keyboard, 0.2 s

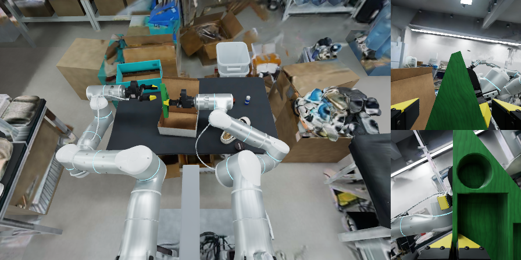R -214 1012 842, -100 1 2, 2 45 89, 5. L -276 973 893, 100 1 -1, -1 -13 -99, 85. Camera 1266, -2 85 53, 100 2 0

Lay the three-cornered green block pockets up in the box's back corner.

R> x5 L> a2
